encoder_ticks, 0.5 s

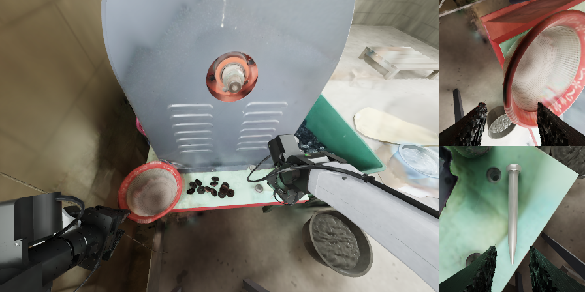R joints 5 99 63 -45 17 63, 332 -244 59, 16 -29 -94, -87 -50 0, 33. L joints 8 63 43 -43 13 -65, 260 218 118, 46 -16 -87, 82 -31 49, 50. Camera 176 2 551, 57 -9 -82, -9 -99 5
2103,3174,2765,1533,2245,2763,33,2144,2768,2535,1558,2194,1314,50

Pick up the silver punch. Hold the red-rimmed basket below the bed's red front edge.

2104,3178,2764,1533,2254,2766,32,2138,2768,2532,1564,2198,1309,50
